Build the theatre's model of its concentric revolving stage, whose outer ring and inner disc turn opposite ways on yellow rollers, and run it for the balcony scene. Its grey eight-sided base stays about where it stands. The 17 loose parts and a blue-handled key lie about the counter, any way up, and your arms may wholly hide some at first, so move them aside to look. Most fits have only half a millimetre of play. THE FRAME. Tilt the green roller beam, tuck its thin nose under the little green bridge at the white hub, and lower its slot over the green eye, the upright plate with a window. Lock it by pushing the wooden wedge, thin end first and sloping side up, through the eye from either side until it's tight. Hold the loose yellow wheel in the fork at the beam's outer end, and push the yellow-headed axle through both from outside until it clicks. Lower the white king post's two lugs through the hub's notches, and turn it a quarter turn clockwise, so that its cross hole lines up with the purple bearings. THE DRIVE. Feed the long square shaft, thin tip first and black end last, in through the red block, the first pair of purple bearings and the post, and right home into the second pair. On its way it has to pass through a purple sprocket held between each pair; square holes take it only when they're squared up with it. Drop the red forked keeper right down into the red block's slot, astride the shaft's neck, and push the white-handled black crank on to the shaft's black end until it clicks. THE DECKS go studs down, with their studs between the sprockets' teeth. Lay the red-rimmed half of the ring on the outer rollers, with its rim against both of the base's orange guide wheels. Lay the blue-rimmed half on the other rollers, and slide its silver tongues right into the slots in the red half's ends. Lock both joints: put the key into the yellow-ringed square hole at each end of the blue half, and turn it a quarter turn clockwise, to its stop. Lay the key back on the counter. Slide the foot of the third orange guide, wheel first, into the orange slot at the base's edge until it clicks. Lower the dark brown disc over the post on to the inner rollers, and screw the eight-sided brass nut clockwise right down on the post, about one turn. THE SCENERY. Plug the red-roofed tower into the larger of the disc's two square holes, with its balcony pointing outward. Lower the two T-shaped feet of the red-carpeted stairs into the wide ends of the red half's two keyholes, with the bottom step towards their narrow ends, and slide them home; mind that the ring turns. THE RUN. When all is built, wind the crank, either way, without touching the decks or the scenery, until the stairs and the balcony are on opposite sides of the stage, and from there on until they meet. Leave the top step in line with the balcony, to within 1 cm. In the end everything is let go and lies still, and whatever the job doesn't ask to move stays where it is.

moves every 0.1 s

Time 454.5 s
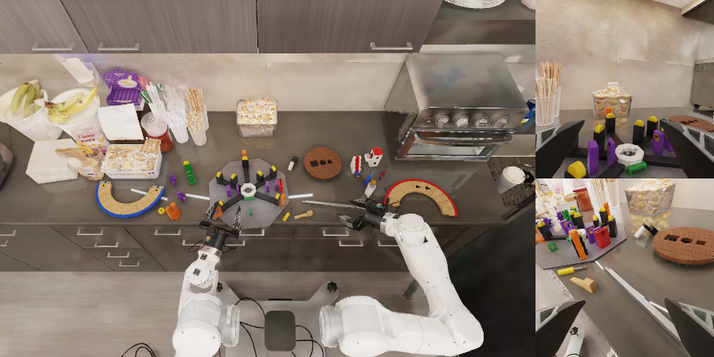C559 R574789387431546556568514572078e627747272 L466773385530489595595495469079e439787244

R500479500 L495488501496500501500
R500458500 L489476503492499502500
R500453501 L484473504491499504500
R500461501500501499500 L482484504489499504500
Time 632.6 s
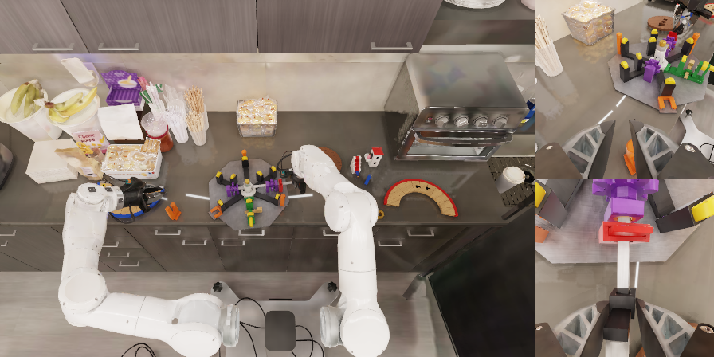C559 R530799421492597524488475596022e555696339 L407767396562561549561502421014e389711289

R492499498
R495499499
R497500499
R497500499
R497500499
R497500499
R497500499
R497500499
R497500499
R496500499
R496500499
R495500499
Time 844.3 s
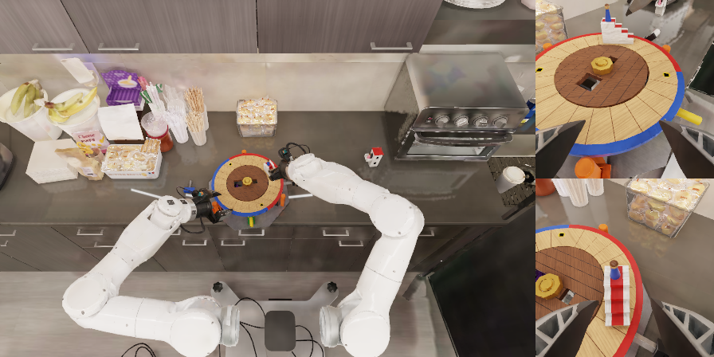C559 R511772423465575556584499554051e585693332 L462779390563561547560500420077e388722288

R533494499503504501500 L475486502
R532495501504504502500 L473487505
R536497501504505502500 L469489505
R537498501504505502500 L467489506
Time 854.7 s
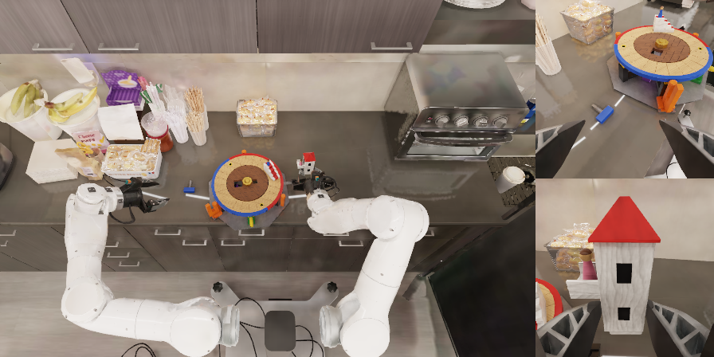C559 R538768421490534594599499511036e577682327 L407767395563561548561500420077e387723288

R461497488
R476498492
R476498493
R471498492500499501490
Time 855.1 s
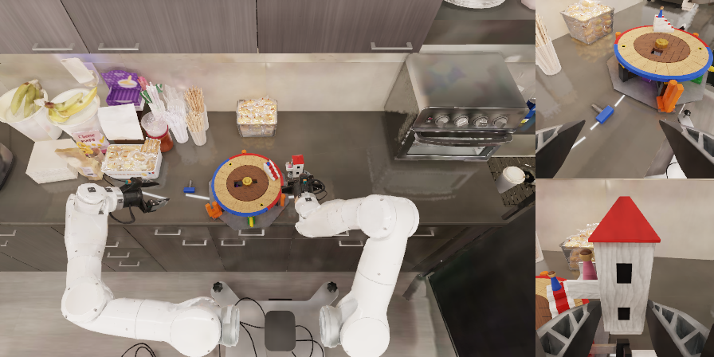C559 R527768417490534594599500511036e572681329 L407767395563561548561500420077e387723288

R461497489e484504506
R477499493
R476499494
R470499493
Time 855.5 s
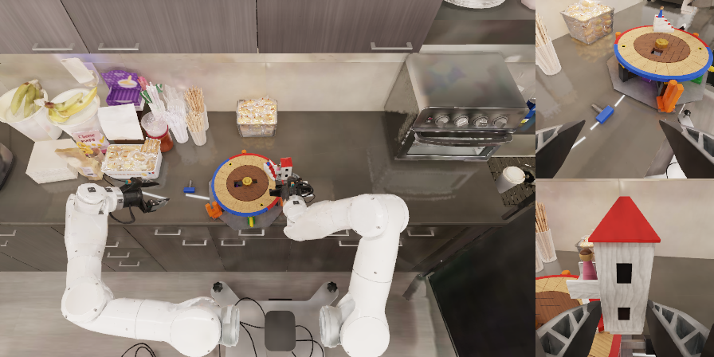C559 R516767414489534593599500512036e567682330 L407767395563561548561500420077e387723288

R461498491
R461498493e480508508
R461499496e481511508
R461499497
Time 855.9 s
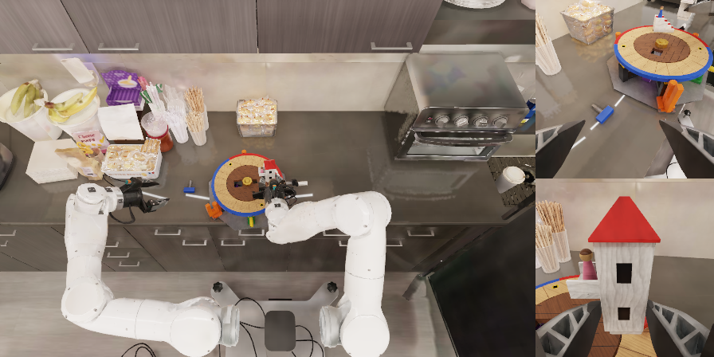C559 R501767412489534593599500512036e558685333 L407767395563561548561500420077e387723288

R462500499
R461500501
R461500502
R476500501
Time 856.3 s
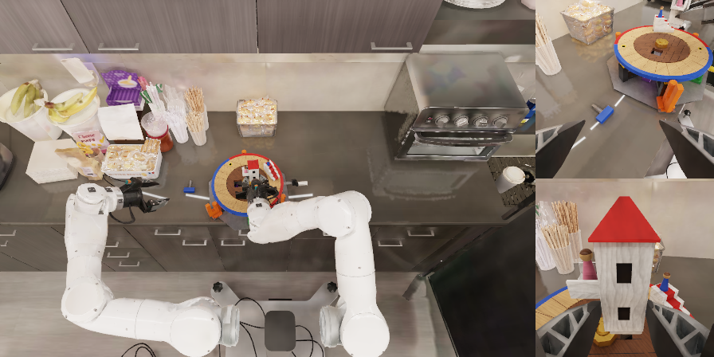C559 R488767412488534593599500512036e549688334 L407767395563561548561500420077e387723288

R477501502
R471502503
R466502502
R478501501e491513505
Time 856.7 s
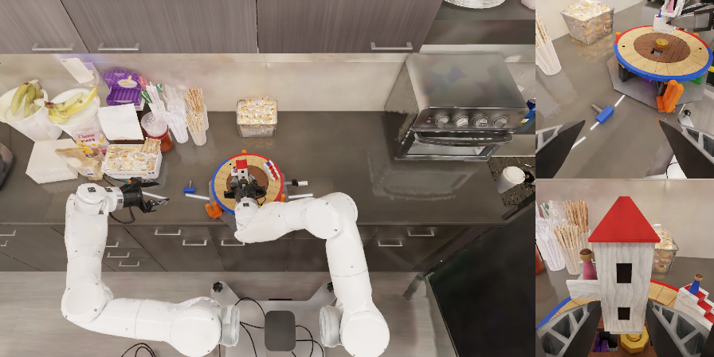C559 R477768413488534593599500513036e541693335 L407767395563561548561501420077e387723288

R487507502e496515507
R491512502500500500490
R492513502
R493510502
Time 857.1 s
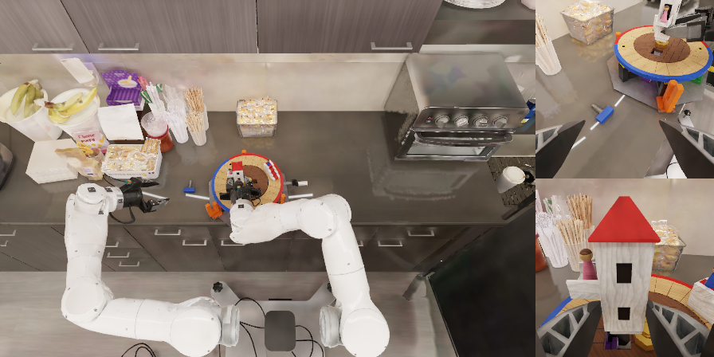C559 R473772414488534593599500513036e539698337 L407767395563561548561501420077e387723288

R495507502
R495506501e502512506
R496506501e504513506
R497506501
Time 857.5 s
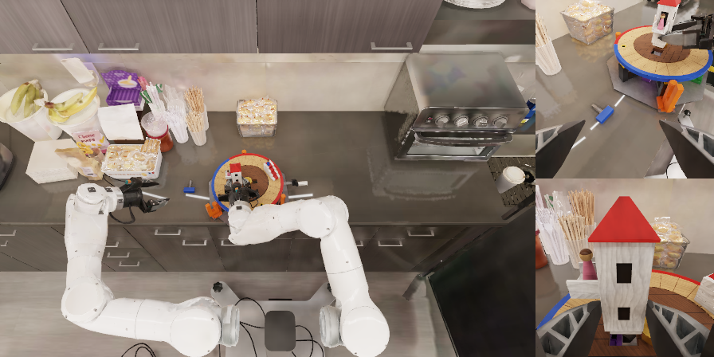C559 R471775414488534593599499513036e538702339 L407767395563561548561501420077e387723288

R496504502
R496504501
R498503501
hold
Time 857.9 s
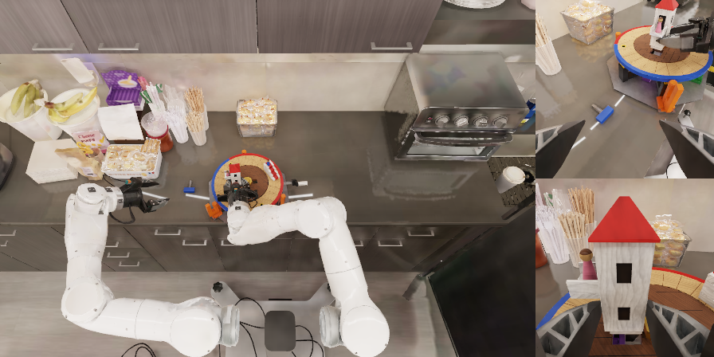C559 R470776414488534593599500513036e537703339 L407767395563561548561501420077e387723288

hold
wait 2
R500502500
R500505499500499501490
R500506499
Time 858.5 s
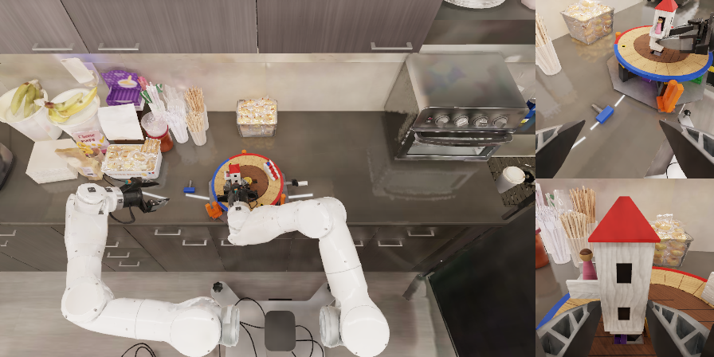C559 R470777414487533593599500514036e537704339 L407767395563561548561501420077e387723288

R502507500
R501507500
R501505500
R500504500
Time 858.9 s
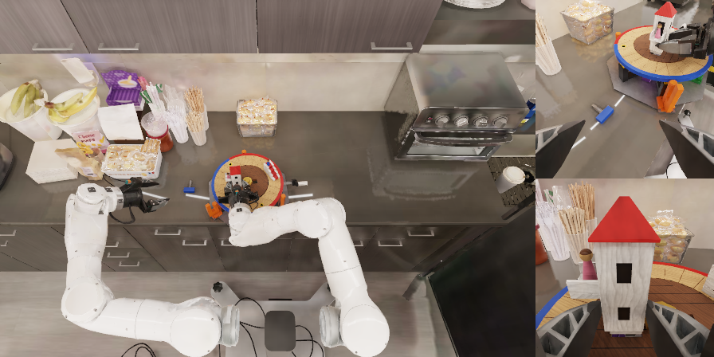C559 R471780414487534593599500514036e537706340 L407767395563561548561501420077e387723288

R500504501
R500504500
R500505500e503507503
R500506500e502508503
